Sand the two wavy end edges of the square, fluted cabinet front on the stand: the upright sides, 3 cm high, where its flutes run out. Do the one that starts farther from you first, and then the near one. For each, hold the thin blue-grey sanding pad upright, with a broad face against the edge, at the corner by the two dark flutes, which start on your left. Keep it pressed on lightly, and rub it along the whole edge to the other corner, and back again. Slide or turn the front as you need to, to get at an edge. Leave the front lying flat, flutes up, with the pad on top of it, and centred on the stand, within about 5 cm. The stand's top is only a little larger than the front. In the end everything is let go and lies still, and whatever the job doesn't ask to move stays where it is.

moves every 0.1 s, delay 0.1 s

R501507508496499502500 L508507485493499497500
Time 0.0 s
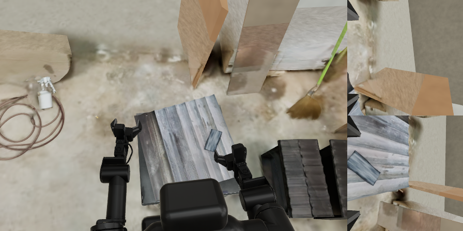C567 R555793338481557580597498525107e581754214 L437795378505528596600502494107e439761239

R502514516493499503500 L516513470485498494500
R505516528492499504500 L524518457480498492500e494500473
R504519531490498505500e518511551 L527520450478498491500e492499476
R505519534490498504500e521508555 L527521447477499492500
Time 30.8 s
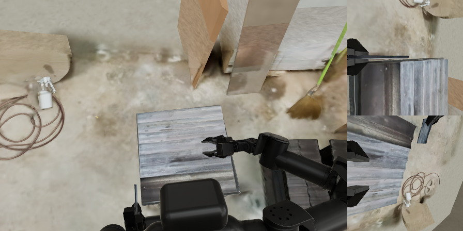C567 R528778332424563516491466594039e632709274 L449820274494567574600500509005e411727184

hold
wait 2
L499513498
L501527494
L504528495
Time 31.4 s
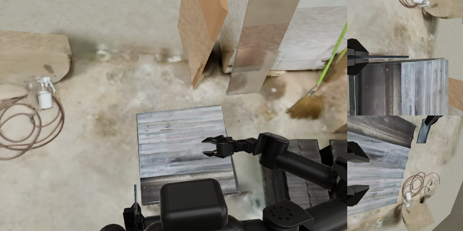C567 R528778332424563516491466593039e632709274 L449825273493567574600500509005e413729184

L505521500
L507508503
L510499502
L509497502
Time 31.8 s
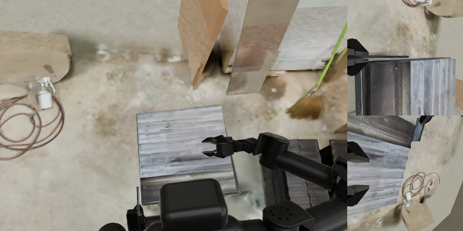C567 R528778332424563516491466593039e632709274 L451830273493567574600500509005e417733185

L507499503
L505500506
L504499508
L503499521501500500496
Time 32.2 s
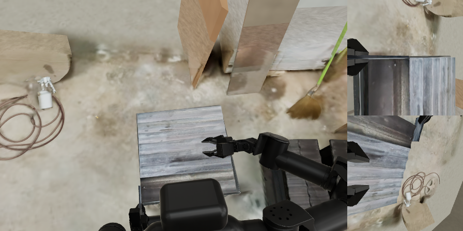C567 R528778332424563516491466593039e632709274 L452830275493567574600501509005e418735186

L502498533
L501497541502500499496
L502496528503500499496
L502496527
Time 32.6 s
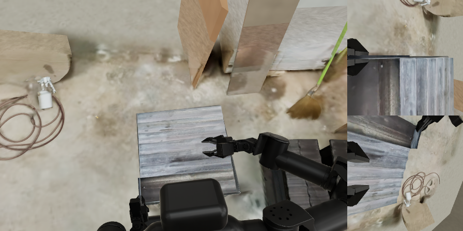C567 R528778332424563516491466593039e632709274 L451831285492567574600502510005e418739191

L501496535
L499495543503500498496
L497495527
L497497526
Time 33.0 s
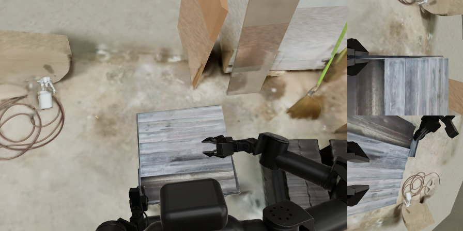C567 R528778332424563516491466593039e632709274 L450829298493565576600500510005e419744196

L499500531
L500497540502500500496
L502497526
L502498525
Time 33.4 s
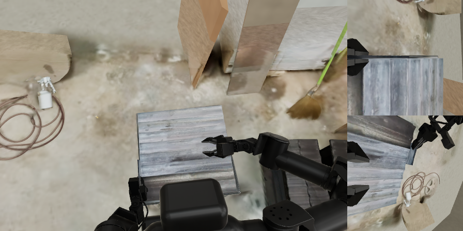C567 R528778332424563516491466593039e632709274 L450829309492564576600500510005e420748203

L502500531
L502498539502501500496e511515523
L502496526e509509513
L500496525
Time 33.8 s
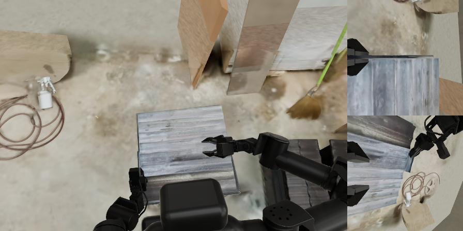C567 R528778332424563516491466593039e632709274 L449830320492564577600501509005e422752210

L499499532
L499497540
L501496526
L500496526502500499496
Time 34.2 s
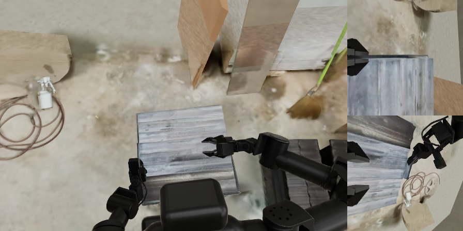C567 R528778332424563516491466593039e632709274 L447829332492563577600501509005e424756218

L499499531
L500498539
L501497525
L502497525
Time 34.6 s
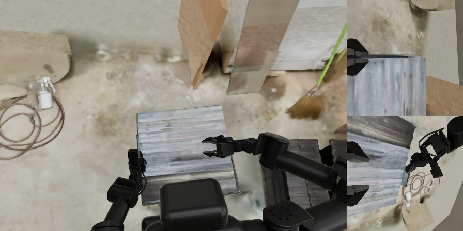C567 R528778332424563516491466593039e632709274 L446829343492563578600501509005e426758227

L502500531501500499496
L502498539
L503496525
L502496526
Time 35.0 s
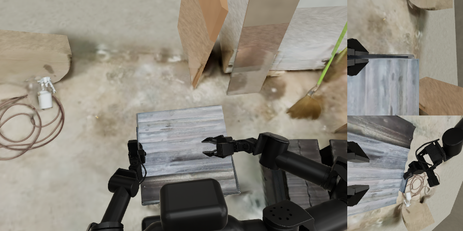C567 R528778332424563516491466593039e632709274 L445829354492562578600500510005e429759236

L501500531501501500496
L501497539
L505497525
L505495526
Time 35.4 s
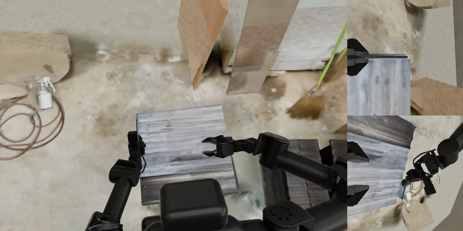C567 R528778332424563516491466593039e632709274 L444829365492561579600501510005e432759247

L504499532501501499496
L503496539
L505495525
L505494527502500499496e503491527
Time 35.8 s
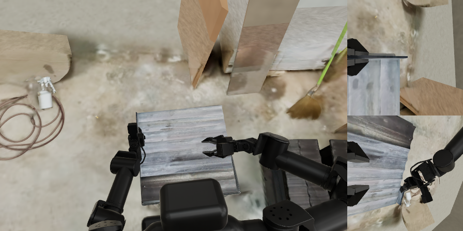C567 R528778332424563516491466593039e632709274 L443830376492561579600501510005e435756258

L503498533e507487537
L502495541502502500496
L502493527
L505496511
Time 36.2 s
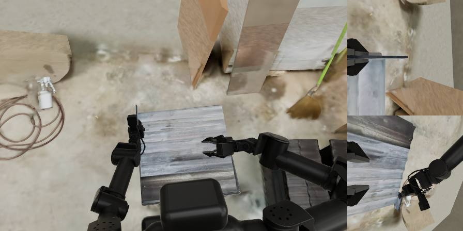C567 R528778332424563516491466593039e632709274 L442830388492560580600500509005e437753268

L506502502
L507504485
L508504469
L508506459e476511463
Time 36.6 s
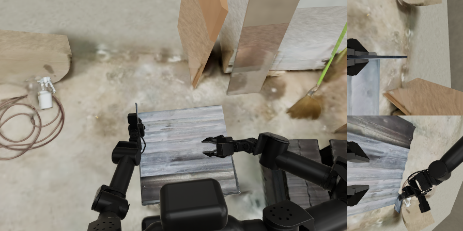C567 R528778332424563516491466593039e632709274 L443828384491558581599501510005e436753266

L507507470e481505477
L508506471497502500496
L508505465
L508506458
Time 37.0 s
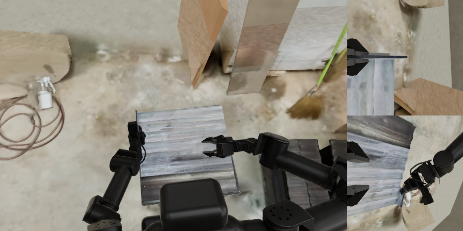C567 R528778332424563516491466593039e632709274 L444828373491559580599501510005e429756255

L507507469
L507506470
L507504465
L507505458497501499496
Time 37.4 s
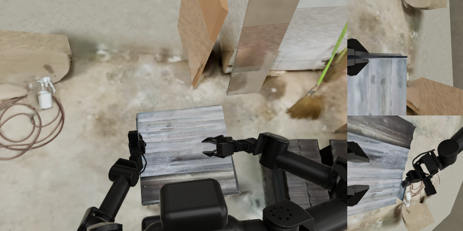C567 R528778332424563516491466593039e632709274 L445828361491559580599501510005e425757245

L507507469497501499496
L507505471
L507503465
L508504458498501499496
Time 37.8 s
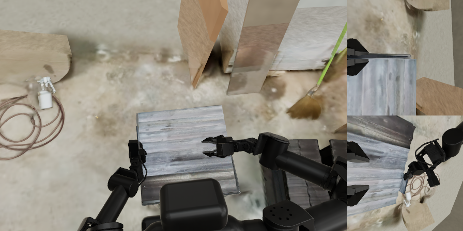C567 R528778332424563516491466593039e632709274 L446829349491560579599501511005e421756235

L507505470497502499496
L506507469497502499496
L507503465
L507504458
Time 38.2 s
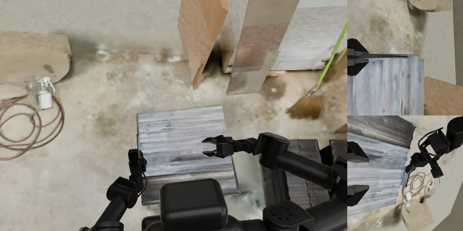C567 R528778332424563516491466593039e632709274 L447829338492561579600500510005e418754227

L506505470497501500496
L507505470497501500496e500496479
L507505463e499494474
L508507455497500498496
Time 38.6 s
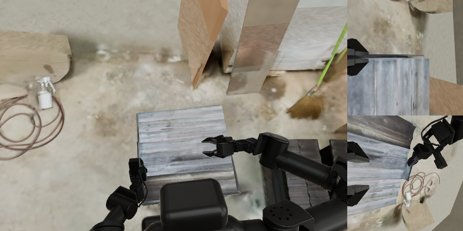C567 R528778332424563516491466593039e632709274 L448829326492562578600501510005e417752218

L507505469
L507504470
L507502465
L508504457497501499496
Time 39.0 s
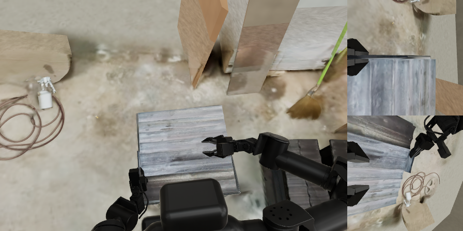C567 R528778332424563516491466593039e632709274 L449828316492562578599500511005e415749210

L507507467496502500496
L507504470
L507501465
L508503457497501499496
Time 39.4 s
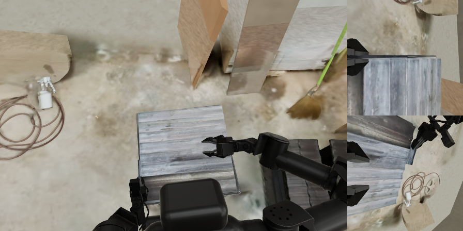C567 R528778332424563516491466593039e632709274 L450829303492563577600501510005e414745204

L507504469497501499496
L507506467497501499496
L507502464
L508503458497501499496
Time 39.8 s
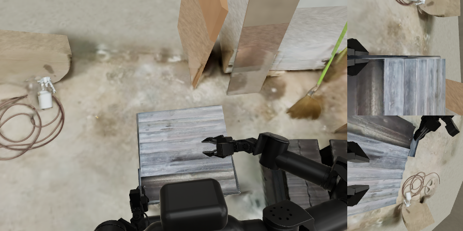C567 R528778332424563516491466593039e632709274 L452829292492564577600501510005e413741198

L507504469497501499496
L506504473e503492486
L506505472497501499496e504492486
L506506472497500499496
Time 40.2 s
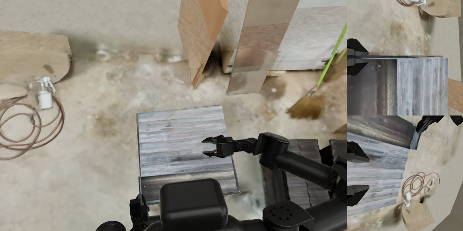C567 R528778332424563516491466593039e632709274 L452830282492565576600501510005e413738193

L505502481
L505502484
L505501487
L505501488
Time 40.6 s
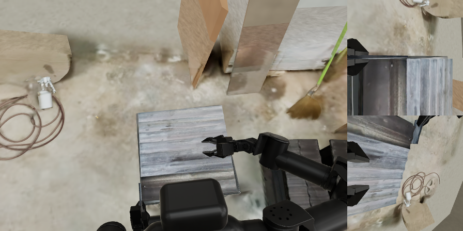C567 R528778332424563516491466593039e632709274 L453830277492565575599501510005e414736190

L505501488
L505502488
L505502488
L504501491
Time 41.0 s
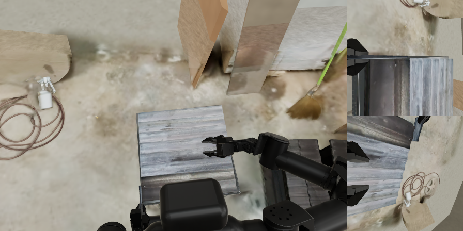C567 R528778332424563516491466593039e632709274 L453830274492565575600501510005e414735189

L504501494
L504501496
L504501497
L504501497
L500500500500500500496
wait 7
R498502500 L497482503
R496504500 L493463507
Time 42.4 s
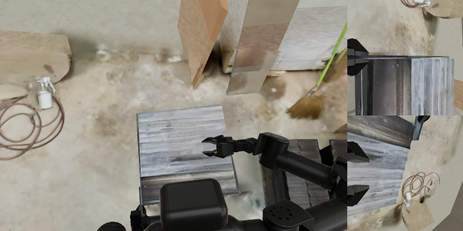C567 R528778332424563516491466593039e632709274 L453828273492566575599501510005e411733190

R494505500 L501456521502509501496
R493507500 L511460530503517503496
R493508500 L520469542505525505496
R493508500 L527478550507532506496
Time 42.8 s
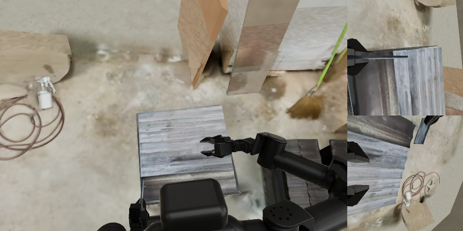C567 R526779333424562516491465593039e630711275 L459813283508564576599503487005e401728197

R493508500 L527480554508534507496
R493508499 L526480555508534507496
R493508499 L527479555509534507496
R493509499 L526479556509533507496
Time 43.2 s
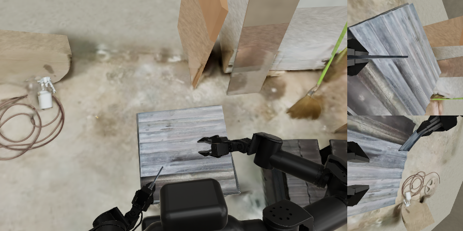C567 R523781334424562516491465593039e629713277 L472807301541560568579514440005e394731214

R493509499 L526480557509533506496
R493508499 L526479558509532506496
R493508499 L527479558509532506496
R493508499 L528478558509533506496
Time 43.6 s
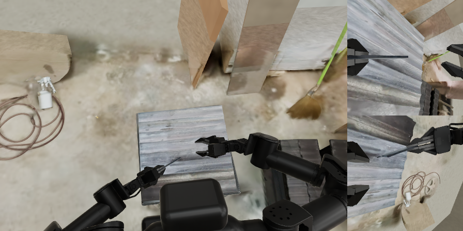C567 R520784334424562516491465593039e627716278 L484802319566560545538525411005e396737233

R494508499 L522480551508526505496
R495506499 L517482543507519503496
R497504499 L509490524504509501496
R499503498 L502494513
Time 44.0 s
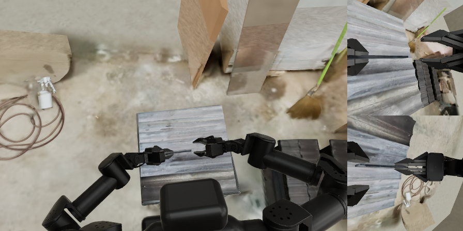C567 R518785334424562516491465593039e626717279 L492797334574560528509533406005e401740250

R500503498 L499498503
R500503498 L499498503
R500503498 L499498503
R500503499 L499498503
L499499502
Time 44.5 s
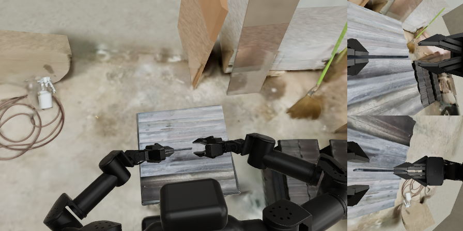C567 R519786334424563516491465593039e626717279 L492797334574560529509533406005e401741251

L499499502
L499499502
L499499502
L499499502
L499499502
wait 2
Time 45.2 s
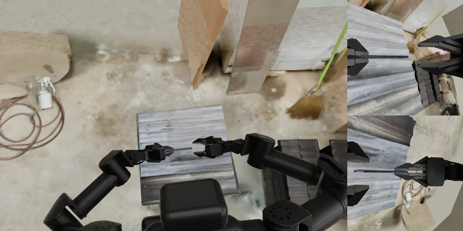C567 R518786334424563516491465593039e625718280 L492797334574560529509534406005e401741251

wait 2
R489509502
R479518504
R475520504499500501491
R478518505499500500491
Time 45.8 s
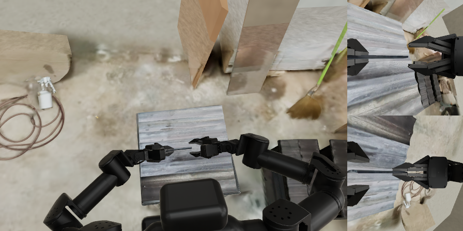C567 R512791335423562516491466594036e621722282 L491796335574560529509534406005e401741251

R484513504500500500485
R489508502500500500489
R496504502500500500472
R499501501500500500477
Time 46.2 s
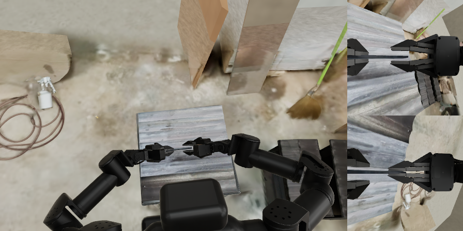C567 R507795336423563515491466594011e616726284 L491796335574560529509534406005e401741251

R500500501501501500489
R500500502501501500495
R501500502500500500495
R501499502500500500495
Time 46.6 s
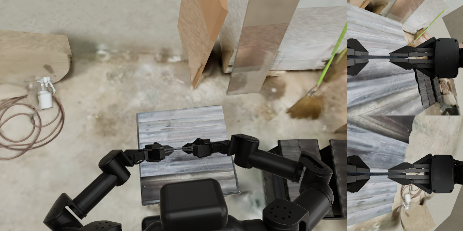C567 R507796336423562515491466594005e616727284 L491796335574560529510534406005e401741251

R501499502
R501499502
R501499502
R501499502
R500499502
R500499502
hold
R501499502
R501499502
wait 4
L500500499500500500534
L500500499500500500534
L499501500500500501526
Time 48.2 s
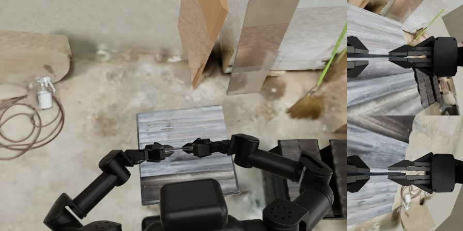C567 R507795336423562516491466594005e616727284 L492796335575560529509534406029e401741251

R500501498 L498502501500500501509
R500501498 L498501501
R499501498 L497501502
R499501498 L497501503
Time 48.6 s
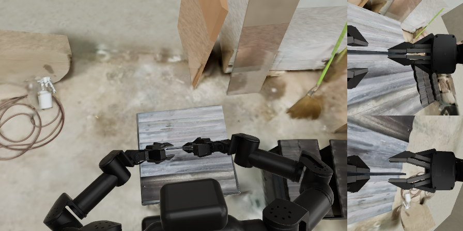C567 R507795337423562516491466594005e617726284 L492796334575560528509534406037e400739250

L497501503
L482489497
L467478491
R521507484497514502495 L465480492
R543512468495528504495 L474486494
R556520454492531504495 L478489494
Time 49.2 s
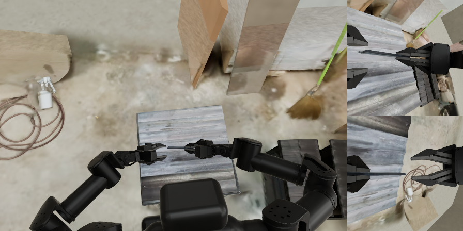C567 R515797332426560531513468594005e622724277 L482787330575560528509534406037e393732246

R554518454491531505495 L477490495
R554518455491531505495 L475492496
R553518455492531505495 L474494497
R553519453491531505495 L473495497500498502500
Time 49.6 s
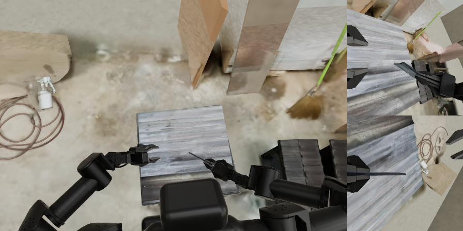C567 R538802317442558558557479579005e632717261 L474783328575560528508534406037e388726243

R553520452491531505495 L473496497500498503500
R553520453491531505495 L474495497
R554522453491531504495 L474495498
R553527455491530504495 L473495498500499502500
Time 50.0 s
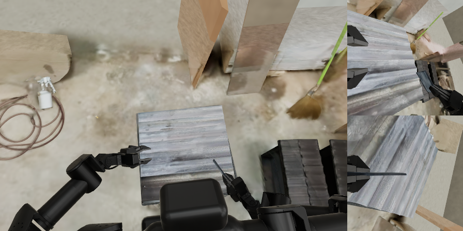C567 R560808301469561573589491545005e635715252 L465780326574561529508534406037e383718240

R550531456491530505495e495514473 L472496498500499503500
R539527463493524504495e494515475 L476497499
R530522470495518502495 L481498499
R515512485498509501495 L489500500
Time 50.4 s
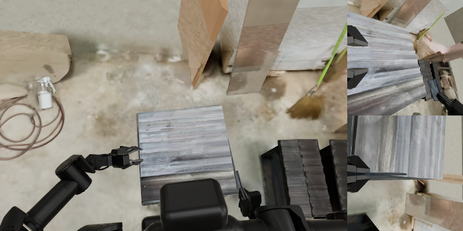C567 R578819288492566574599499511005e634719244 L457778324573562529508534406038e381712238

R503504495 L493501502
L496501502
L497501502
L497501502
L497501502
L497501502
L497501502
L497501502
L498501501
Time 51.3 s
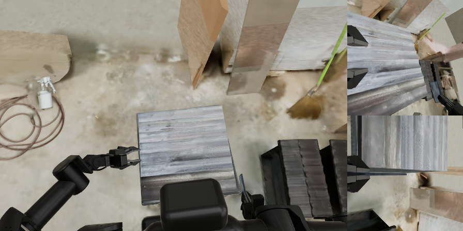C567 R579820286493567574600500509005e633720242 L456778324572562529508534406038e380711238

hold
hold
R502508502
R501515505502500500495
R498516504
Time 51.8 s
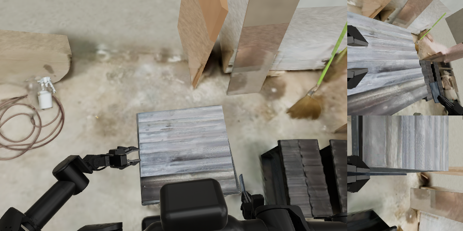C567 R579823287494566574600500509005e632722242 L455778325572562529508534406038e380711238

R495516503
R492507502
R489498502
R491496503
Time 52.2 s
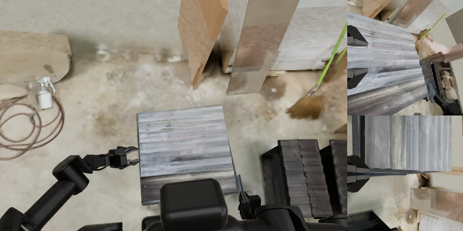C567 R577826287494566575600500509005e630726241 L455778325572563529508534406038e380711237

R493498504
R495499506
R494499509
R493499522
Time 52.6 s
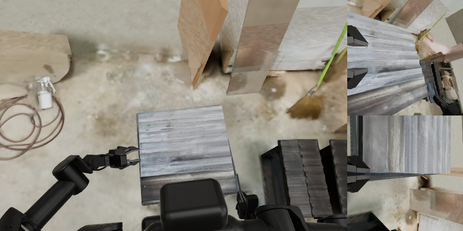C567 R575826288494566575600499509005e629727242 L455778325572563529508534406038e380711237

R492498534
R492496542
R493495527503499501495
R493495527503499501495
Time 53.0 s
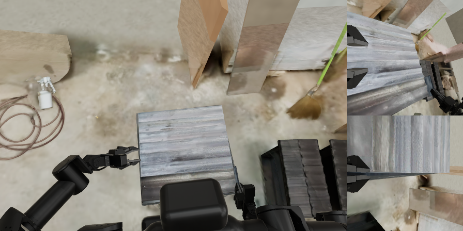C567 R574826300495565575600499508005e629728245 L455778325572563529508534406038e380711237

R493498532
R492496541
R493495527503499502495e497505502
R493496526503499502495e496506501
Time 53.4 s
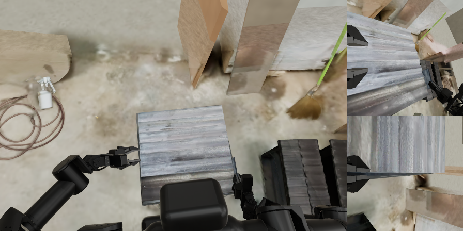C567 R572826312494564576600499508005e628729248 L455778325572563529508534406038e380711237

R493499529
R492497538
R493495528
R493495527
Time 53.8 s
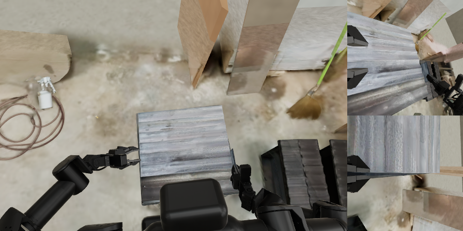C567 R572826323494564576600499508005e626731251 L455778325572563529508534406038e380711237

R493498532502500501495
R492496541503500501495
R493496526
R493495526
